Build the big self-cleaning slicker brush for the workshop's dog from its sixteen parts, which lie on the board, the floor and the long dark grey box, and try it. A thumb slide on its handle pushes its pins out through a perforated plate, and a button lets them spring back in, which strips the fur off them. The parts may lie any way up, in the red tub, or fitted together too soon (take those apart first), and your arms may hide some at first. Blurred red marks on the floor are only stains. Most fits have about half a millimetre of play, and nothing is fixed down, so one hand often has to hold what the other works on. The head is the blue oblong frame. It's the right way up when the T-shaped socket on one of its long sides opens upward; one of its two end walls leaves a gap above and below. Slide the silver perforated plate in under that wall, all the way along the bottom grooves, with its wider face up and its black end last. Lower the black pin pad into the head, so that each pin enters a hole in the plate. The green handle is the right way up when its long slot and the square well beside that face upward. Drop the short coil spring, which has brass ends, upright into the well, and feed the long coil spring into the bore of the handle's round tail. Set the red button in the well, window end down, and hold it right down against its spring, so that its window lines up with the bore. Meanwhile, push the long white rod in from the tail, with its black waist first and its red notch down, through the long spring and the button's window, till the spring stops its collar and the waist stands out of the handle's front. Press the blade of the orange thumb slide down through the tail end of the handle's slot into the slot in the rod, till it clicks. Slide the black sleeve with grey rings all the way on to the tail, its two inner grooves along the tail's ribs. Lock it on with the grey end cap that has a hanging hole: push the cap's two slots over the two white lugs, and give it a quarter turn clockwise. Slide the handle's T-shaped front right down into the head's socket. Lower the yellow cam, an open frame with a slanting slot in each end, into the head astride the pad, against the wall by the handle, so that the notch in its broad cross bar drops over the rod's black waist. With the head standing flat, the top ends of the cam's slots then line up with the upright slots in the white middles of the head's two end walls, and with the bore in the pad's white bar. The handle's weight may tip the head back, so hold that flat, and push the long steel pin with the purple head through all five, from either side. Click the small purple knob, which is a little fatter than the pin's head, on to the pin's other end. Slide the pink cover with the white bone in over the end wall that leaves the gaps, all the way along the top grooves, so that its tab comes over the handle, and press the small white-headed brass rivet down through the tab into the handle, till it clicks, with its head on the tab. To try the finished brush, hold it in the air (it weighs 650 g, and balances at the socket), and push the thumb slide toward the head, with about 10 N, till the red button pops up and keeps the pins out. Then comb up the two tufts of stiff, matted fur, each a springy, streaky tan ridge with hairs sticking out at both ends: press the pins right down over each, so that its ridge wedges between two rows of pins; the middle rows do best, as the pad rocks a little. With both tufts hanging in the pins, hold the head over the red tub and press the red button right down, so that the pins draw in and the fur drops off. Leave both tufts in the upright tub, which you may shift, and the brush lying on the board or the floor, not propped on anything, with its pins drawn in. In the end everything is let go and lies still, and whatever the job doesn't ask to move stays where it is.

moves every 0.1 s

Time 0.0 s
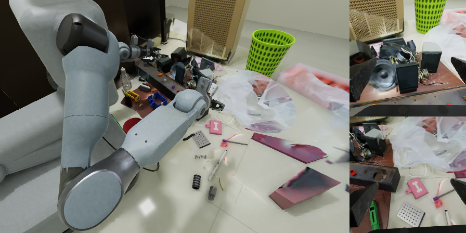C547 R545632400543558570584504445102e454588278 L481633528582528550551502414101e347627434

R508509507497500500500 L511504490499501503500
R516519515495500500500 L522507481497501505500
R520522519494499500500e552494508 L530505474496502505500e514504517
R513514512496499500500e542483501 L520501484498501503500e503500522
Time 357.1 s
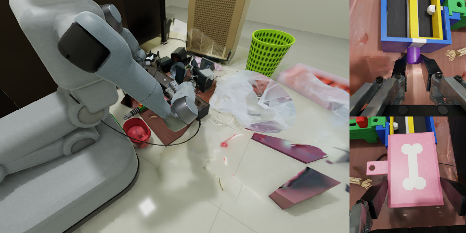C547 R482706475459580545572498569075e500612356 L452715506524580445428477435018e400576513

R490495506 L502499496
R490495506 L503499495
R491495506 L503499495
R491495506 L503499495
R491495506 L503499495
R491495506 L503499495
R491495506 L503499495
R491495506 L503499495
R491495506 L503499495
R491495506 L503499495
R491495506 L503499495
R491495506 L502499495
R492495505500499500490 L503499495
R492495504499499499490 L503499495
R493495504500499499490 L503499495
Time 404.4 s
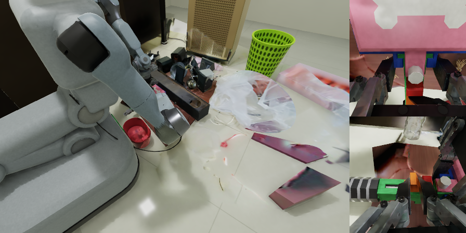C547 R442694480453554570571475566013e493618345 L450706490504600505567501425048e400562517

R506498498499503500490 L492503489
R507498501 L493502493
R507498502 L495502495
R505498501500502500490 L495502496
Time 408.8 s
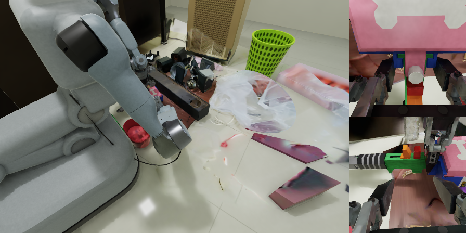C547 R451694463449544574581496559060e493614330 L444706488502600501548500412048e399559518

R511513486498504508500 L481498502500518502490
R506507494e495502496 L480498503500518502490
L480498502500518502490
R498499501 L479499502500518502490
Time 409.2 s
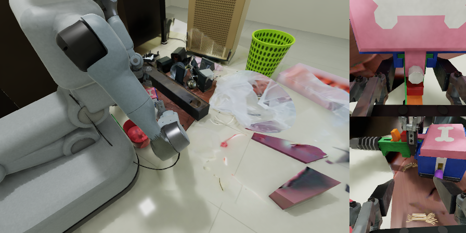C547 R453697460449543575583500556060e491614328 L438705488500600501522501403048e399555519

R497499501 L479499502500518502490
R498500500 L479499503500517502490
L479498502500518502490
L479498502500518502490
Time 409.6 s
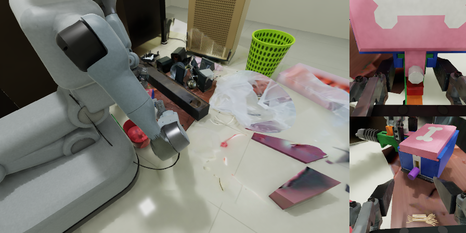C547 R453697460449543575583500556060e491615328 L432704489499600501496501400048e399551519

L479498502500518502490
L479499502500518502490
L486499501500510502490
L487499501500509502490e513491497
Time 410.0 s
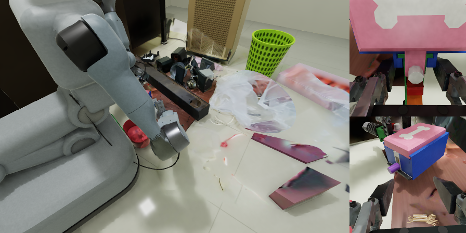C547 R453697460449543575583500556060e491615328 L426704489497600501475501403048e400548519

L489499501500512501490e515490496
L487499502500511501490
L490500501500506501490
L492500501500505501490
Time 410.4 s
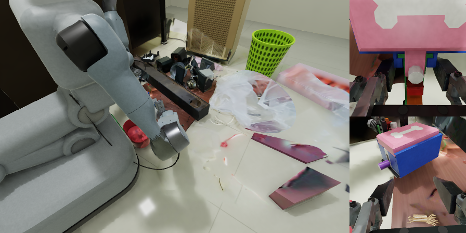C547 R453697460449542575583500556060e491615328 L423703489497600502464500407048e403545518

L493500501500507501490
L491500501500507501490
L490500500500507501490
L490500500500507501490e510495496
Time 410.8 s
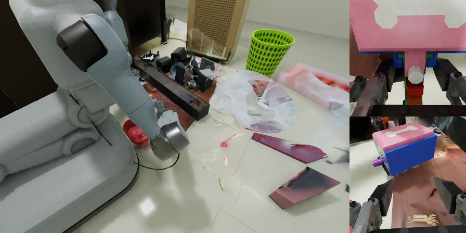C547 R453697460449542575583500556060e491615328 L421703489496600502455500411048e404544518

L494500500500504501490e509496497
L497500501
L498500501
L498500501
L498501500
L497501500
L497501500
L498501500
L498501500
L497501500
L497501500
L498501500
L498501500
L497505500
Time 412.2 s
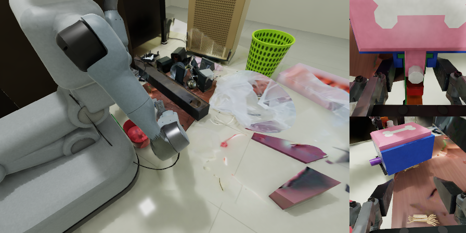C547 R453697460449542575583500556060e491615328 L420703488496600502452500412048e407544517

L497508500
L498508500
L500508500
L500508500
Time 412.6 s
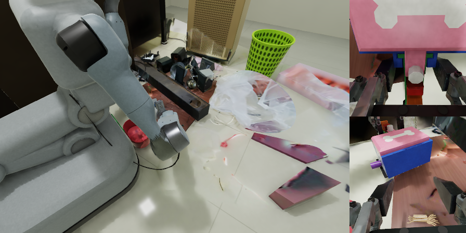C547 R453697460449542575583500556060e491615328 L419706488495600502452500412048e407546517

L499508500
L499506500
L500503500
hold
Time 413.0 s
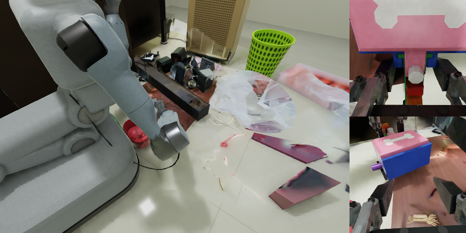C547 R453697460449542575583500556060e491615328 L419708488495600502452500412048e408548516

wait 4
L500504500
L500507500
L500507500
L500507501
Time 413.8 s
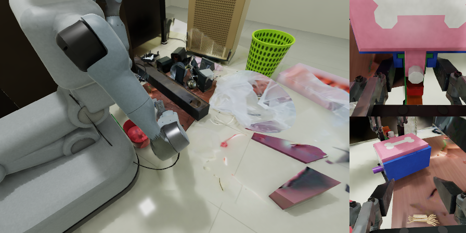C547 R453697460449542575583500556060e491615328 L419710488496600502452500413048e408550516

L501507500
L500507500
L500506499
L499506500
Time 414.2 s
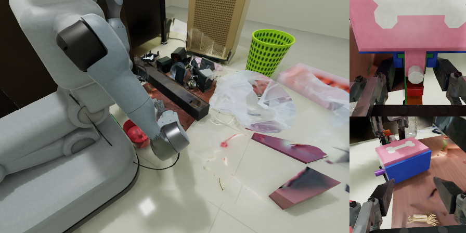C547 R453697460449542575583500556060e491615328 L420713488496600502451500413048e409552516

L499504500
hold
hold
hold
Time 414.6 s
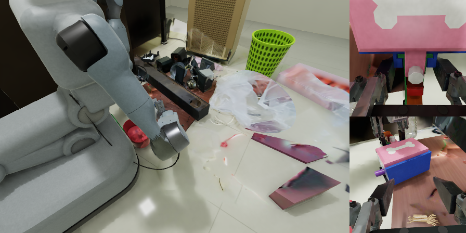C547 R453697460449542575583500556060e491615328 L420713488496600502452500413048e409552516

L499488500
L499475500
L500467500
L500467500
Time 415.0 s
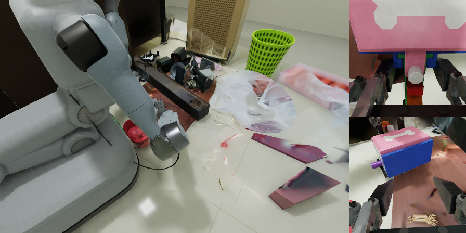C547 R453697460449542575583500556060e491615328 L420704489496600502451500413048e407545517

L499480500
L498493499
L497498499
L498499500
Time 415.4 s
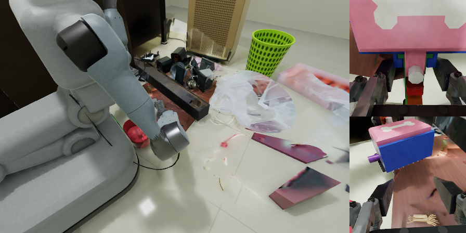C547 R453697460449542575583500556060e491615328 L420701488496600502451500413048e406541517

L498499500
L498499500
L498499500
L498499500
L498499500
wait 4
R509500489 L514501495500506500490
R519501478 L528502489500512500490
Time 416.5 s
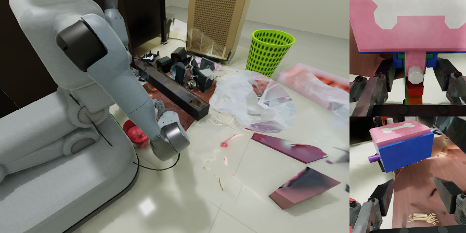C547 R453696459448542575582500557060e491614327 L420701488495600503449499414048e408541516

R522503476 L534502487499513499490
R521503477 L533502488500512499490
R522501475 L532503488500513500490
R523504475 L532503487499512500490e534500480
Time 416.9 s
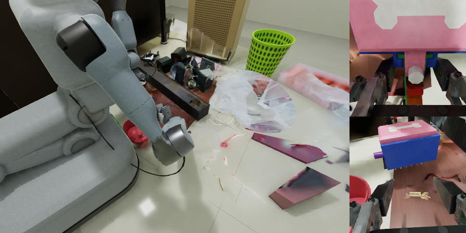C547 R463697448449542575582500557060e494609321 L435702481495600503432499426048e421542510

R522503476 L532503488500512500490e533500479
R520502476 L531502490501513500490
R521503477 L530502490501512499490
R513503486 L519502493500507499490
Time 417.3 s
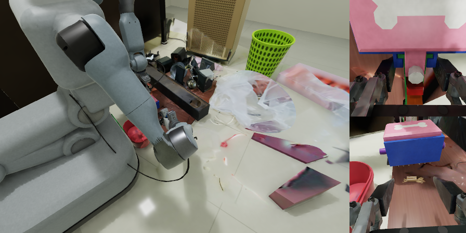C547 R471698440449542575582500557060e496606317 L446703476496600504421500439048e432542503

R510502489e497499493 L514502494500505500490
R510500488e496499493 L515502494500506500490e504505497
R512502487 L517501493500506500490e503505498
R510502490 L514501494499504500490
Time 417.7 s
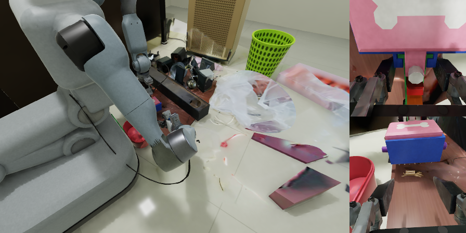C547 R474698436449542575582500557060e495605315 L450703474496600505417499444048e434543502

R507501492 L512501495499504499490
R507501493 L511501495500503499490
R507501493 L509501495500503500490
R507501493 L509501495500503500490e500504500
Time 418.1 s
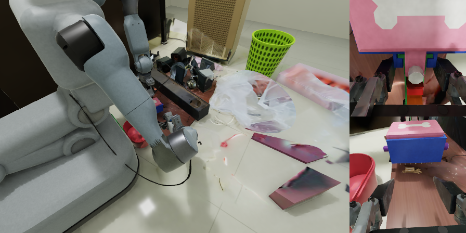C547 R476698433449542575582500557060e495604314 L454703472496600505414499449048e436544500

R507501493 L509501496500503500490e498505502
R505501495 L507501496
R503501497 L505500497
R502500498 L503500498
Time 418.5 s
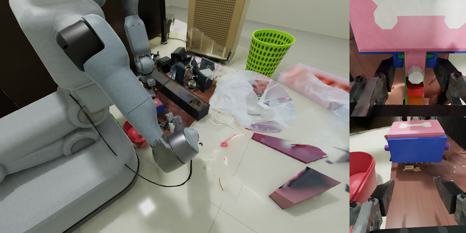C547 R477698432449542575582500557060e496604313 L456704472496600505413499450048e435545500

R502500498 L502500498
L502500498
L502500498
L502500499
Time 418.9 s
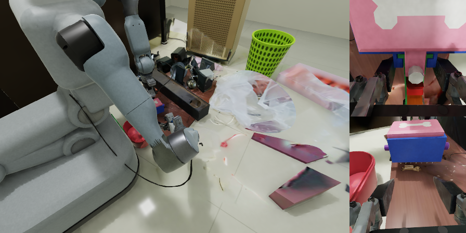C547 R478698432449542575583500556060e496604313 L456704471496600505413499450048e435545500

hold
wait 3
L500509499
L500517499499501499490
L500517499
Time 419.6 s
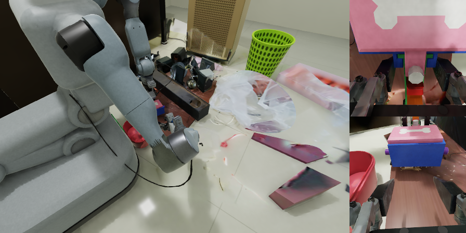C547 R478698432449542575583500556060e496604313 L457707471497600504413499451048e436548500

L499512502
L500509502
L499508501e495511504
L499508501e494511505
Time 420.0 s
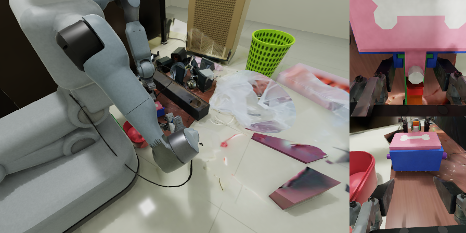C547 R478698432449542575583500556060e496604313 L456711471497600504413499451048e435552500

L499507500
L500507500
L500507501
L500504500
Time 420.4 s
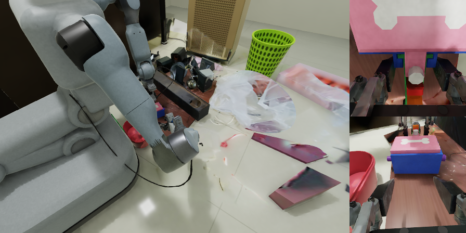C547 R478698432449542575583500556060e496604313 L457713471497600504413499451048e435554500

L499502501
hold
hold
L499492501
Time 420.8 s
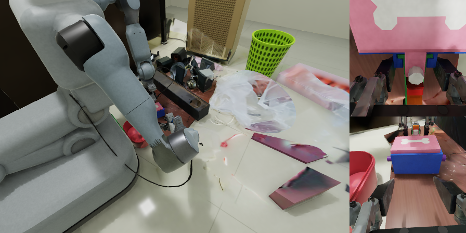C547 R478698432449542575583500556060e496604313 L457713471497600504413499451048e435555500

L499482501
L500476501
L501475500
L500475499
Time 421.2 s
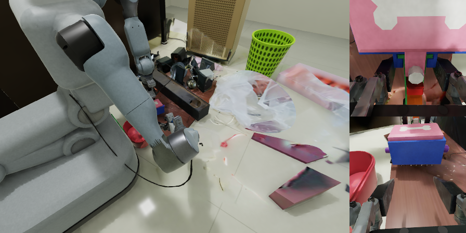C547 R478698432449542575583500556060e496604313 L456705471497600504413500451048e433547501

L500474499
L500484499
L501494499
hold
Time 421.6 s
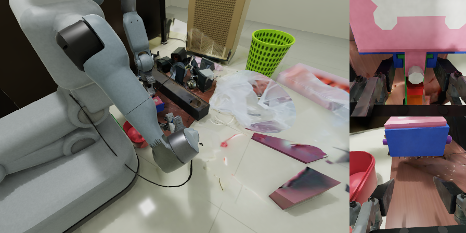C547 R478698432449542575583500556060e496604313 L457700471497600504413499451048e433542502

hold
hold
R497497500495501505528 L498498493498507500490
R495493500489503511528 L497496486496515499490
R495490501488503512519 L495496482496518498490
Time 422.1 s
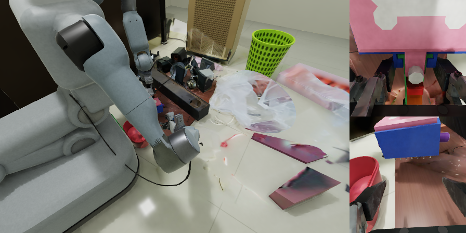C547 R477698431447545572584515553085e497603313 L456699466499600501407500464048e434541501

R495489502488502512505 L494496484496518498490
R495490502488503513500 L494496483496518498490e497497502
R495490502488503513500 L494495484496518498490e494499505
R495491500488503512500 L494496481495517497490
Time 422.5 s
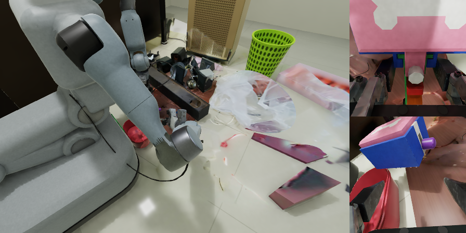C547 R474696431441547566580541543087e498601313 L454697458503600495400502491048e434539501

R496490501488503512500 L495496480495518497490
R495490501488503513500 L494496483497518497490e496501503
R496491502488503512500 L494496483497518496490e492503507
R495491503488503512500 L494496480496517496490
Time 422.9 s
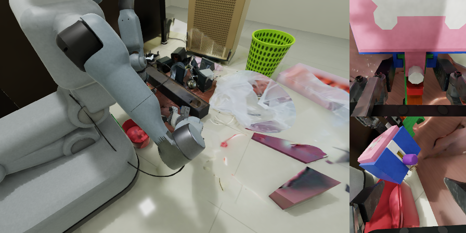C547 R473694430436547560574560531087e500601314 L453695452506599490401507514048e433539502

R494489504488503513500e498505505 L494496478497518496490
R494490503488503513500e499505505 L494496481498518495490e497503503
R495491503488504513500 L494496482498518494490e492506508
R495492501488503512500 L493496480498516494490
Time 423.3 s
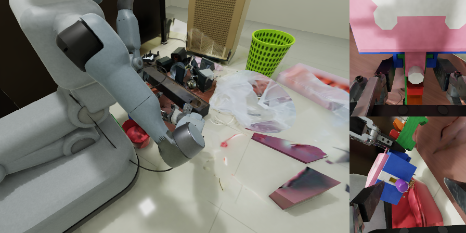C547 R470691429429545555559579512087e500602316 L450693442512598484411517542048e433540502

R495491501488503512500 L494496478498517494490
R495492502488503513500 L492496480498517494490e498505502
R496493502488503513500e511496511 L493496482499517493490e494508506
R496492502487504513500e527481517 L493496480499516492490
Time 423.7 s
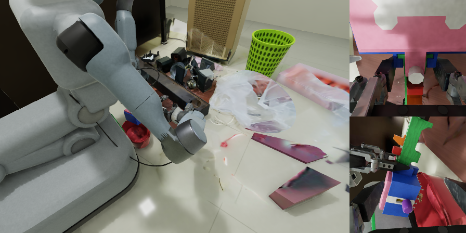C547 R467687430424538552541591494087e503600320 L448691435518596479427527563048e433541502

R496494498486502512500 L493496477499516491490
R496497494486501511500 L491496479500516491490e500511500
R496498495487501510500 L491497481501515492490e495513504
R497500495492500506500 L493498487500508496490
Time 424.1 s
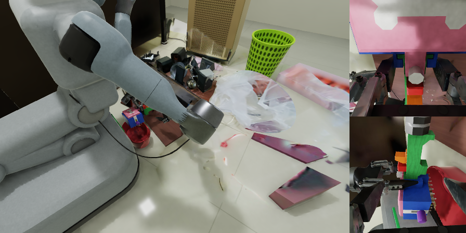C547 R465685429420534549525594477087e515591329 L445690428525594476446534577048e434545501

R494503499496499502500 L497498492499503499490
R491503503497500502500e508494514 L499499497e485507512
R490502504e508494516 L499499498e480510516
R492503502498498500500 L499499496
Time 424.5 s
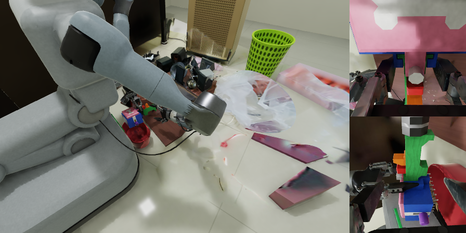C547 R462686430419533548523594473087e518588334 L444690427525594476448534578048e429547505

R492502502498499501500 L500499495
R492501504 L499499496e489506508
R492501503499500502500e507494516 L499499497e486508510
R493501502e509491519 L500499496
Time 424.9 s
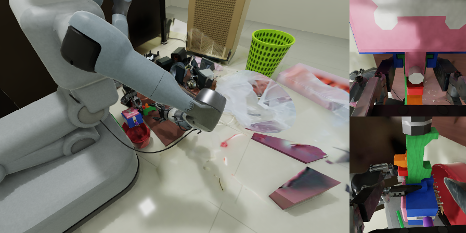C547 R459686431418532548520594472087e519588337 L444690427525594476448534578048e426549507

R498503499 L500499496
R501502499 L499499497
L499499497
L499499497
L499499497
L499499497
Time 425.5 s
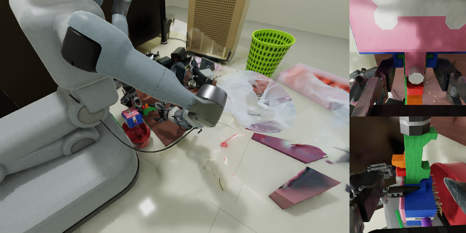C547 R459687431418532547520594471087e520587340 L444689427525594475448534578048e426549507

L500500498
hold
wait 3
R493502504
R487505507
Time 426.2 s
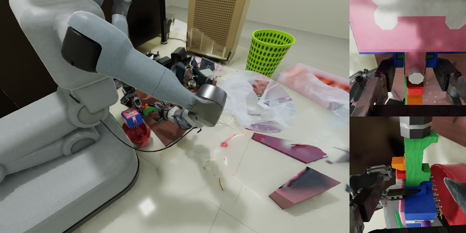C547 R458687432418533547521593471087e520587341 L444689426525594475448535578048e426549507

R484505508499500501500
R486504506e503498516
R489503505e505495518
R494503500
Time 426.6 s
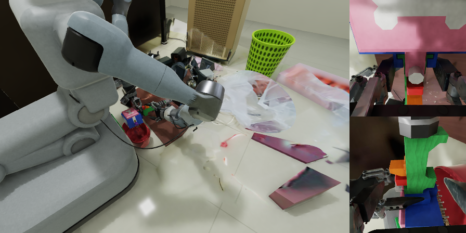C547 R453689435418532547520593471087e521588346 L444689426525594475448535578048e426549507

R495502500
R495502502
R493502503e503496514
R492503503e504495516
